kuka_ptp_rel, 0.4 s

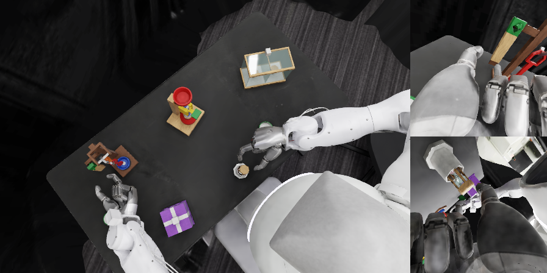R joints 30 -66 18 114 -93 -14 7, 278 -68 106, -18 75 -64, -97 -23 0, 52, tips -51 -66 201, -49 -128 200, -22 -77 98, -3 -78 93, 16 -85 82. L joints 26 -40 65 60 69 -22 -26, 597 369 90, 98 7 20, 16 -89 -43, 42, tips -51 67 199, -51 117 198, -28 75 100, -8 77 94, 9 86 86. Camera 335 103 996, 14 -13 -98, -69 -72 0

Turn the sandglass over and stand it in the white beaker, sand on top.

R: PTP_REL {A1 -0.90, A2 5.07, A3 -1.65, A4 -2.64, A5 -3.25, A6 -1.37, A7 -2.29}
R: GRIP(52.1)
L: GRIP(43.8)
